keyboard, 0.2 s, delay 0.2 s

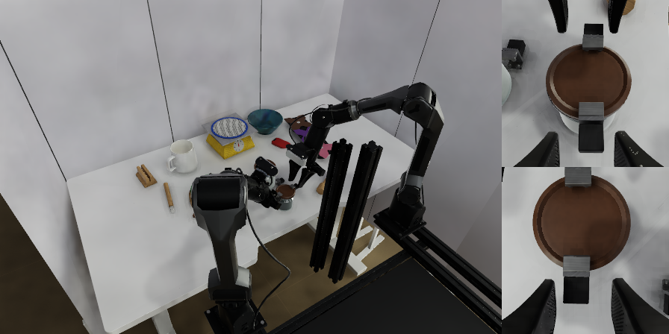R 144 770 818, -33 90 -28, -65 0 76, 32. L 66 771 750, 52 71 47, 66 0 -75, 31. Camera 848, 0 66 75, 100 0 0

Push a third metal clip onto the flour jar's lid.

R> a15 r14 w11 e3 z21 L> a17 f6 s12 k1 q4 j1
